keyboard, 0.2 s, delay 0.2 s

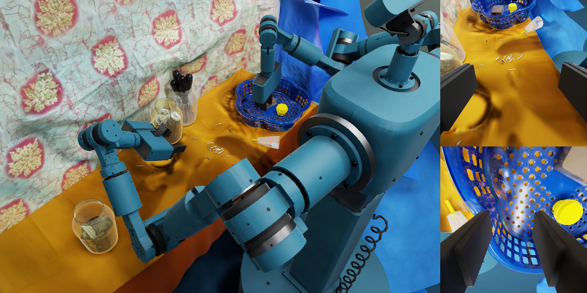R 175 901 1087, 8 99 9, 54 -11 83, 34. L -145 811 801, 60 58 55, 64 6 -76, 72. Camera 1022, 0 72 69, 100 0 0

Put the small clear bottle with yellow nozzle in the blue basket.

R> d3 f5 s27 q5 z7
